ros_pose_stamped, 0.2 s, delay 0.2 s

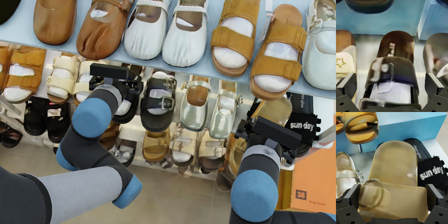R 405 -167 542, 71 -22 -67, -28 -96 1, 73. L 514 243 446, 71 4 -70, 5 -100 0, 79. Camera 114 24 1300, 35 7 -93, 20 -98 0
right_pose: {position: {x: 0.4051, y: -0.1665, z: 0.5424}, orientation: {x: 0.905, y: -0.128, z: 0.401, w: 0.063}}
right_gripper: {position: 0.0726}
left_pose: {position: {x: 0.5141, y: 0.2434, z: 0.4456}, orientation: {x: -0.922, y: -0.024, z: -0.385, w: 0.010}}
left_gripper: {position: 0.0793}

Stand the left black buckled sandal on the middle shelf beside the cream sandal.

right_pose: {position: {x: 0.3179, y: -0.0510, z: 0.4920}, orientation: {x: 0.919, y: -0.042, z: 0.391, w: 0.033}}
right_gripper: {position: 0.0341}
left_pose: {position: {x: 0.4425, y: 0.3143, z: 0.4949}, orientation: {x: -0.930, y: 0.033, z: -0.365, w: -0.017}}
left_gripper: {position: 0.0850}
